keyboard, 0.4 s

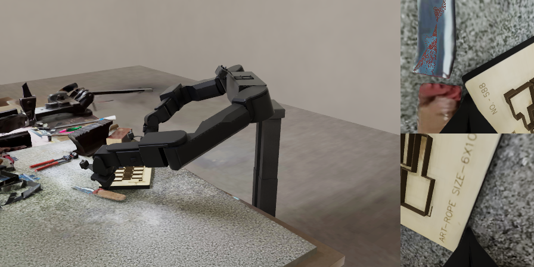R -242 762 1778, -10 94 -31, -37 26 89, 0. L -369 761 1463, -8 95 31, 36 -26 89, 0. Base. Camera 775, 0 34 94, 100 0 0

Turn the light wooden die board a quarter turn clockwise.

L> a1 r2 w1
